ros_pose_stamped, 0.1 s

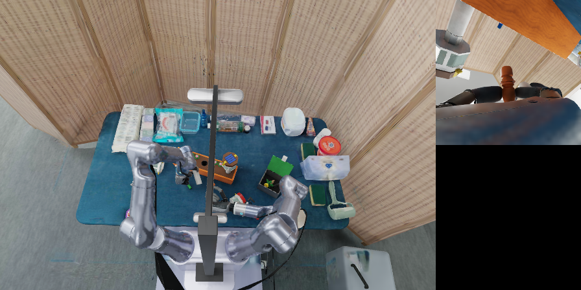R 298 1 130, 95 30 13, -19 82 -54, 14, tips -10 102 112, -23 124 133, -28 82 85, -45 82 78, -63 85 73. L 366 81 163, 47 -69 -56, 5 65 -76, 25, tips -5 93 119, 14 120 146, 16 84 79, 34 89 74, 51 88 66. Camera -188 -7 1331, 52 -1 -85, 2 -100 3
right_pose: {position: {x: 0.2981, y: 0.0008, z: 0.1303}, orientation: {x: -0.279, y: 0.599, z: -0.100, w: 0.744}}
right_gripper: {position: 0.0144}
right_thumb: {thumb_x: -0.0097, thumb_y: 0.1021, thumb_z: 0.1122}
right_index: {index_x: -0.0232, index_y: 0.1236, index_z: 0.1329}
right_middle: {middle_x: -0.0282, middle_y: 0.0816, middle_z: 0.0853}
right_ring: {ring_x: -0.0450, ring_y: 0.0823, ring_z: 0.0776}
right_little: {little_x: -0.0631, little_y: 0.0850, little_z: 0.0725}
left_pose: {position: {x: 0.3662, y: 0.0811, z: 0.1632}, orientation: {x: -0.080, y: 0.878, z: -0.413, w: 0.228}}
left_gripper: {position: 0.0253}
left_thumb: {thumb_x: -0.0049, thumb_y: 0.0927, thumb_z: 0.1189}
left_index: {index_x: 0.0143, index_y: 0.1202, index_z: 0.1463}
left_middle: {middle_x: 0.0162, middle_y: 0.0841, middle_z: 0.0791}
left_ring: {ring_x: 0.0341, ring_y: 0.0894, ring_z: 0.0735}
left_little: {little_x: 0.0514, little_y: 0.0876, little_z: 0.0663}

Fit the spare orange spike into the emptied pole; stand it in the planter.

right_pose: {position: {x: 0.2926, y: 0.0082, z: 0.1285}, orientation: {x: -0.324, y: 0.533, z: -0.111, w: 0.774}}
right_gripper: {position: 0.0000}
right_thumb: {thumb_x: -0.0097, thumb_y: 0.1021, thumb_z: 0.1123}
left_pose: {position: {x: 0.3662, y: 0.0812, z: 0.1632}, orientation: {x: -0.080, y: 0.879, z: -0.413, w: 0.227}}
left_gripper: {position: 0.0000}
left_thumb: {thumb_x: -0.0048, thumb_y: 0.0924, thumb_z: 0.1193}
left_index: {index_x: 0.0143, index_y: 0.1195, index_z: 0.1461}
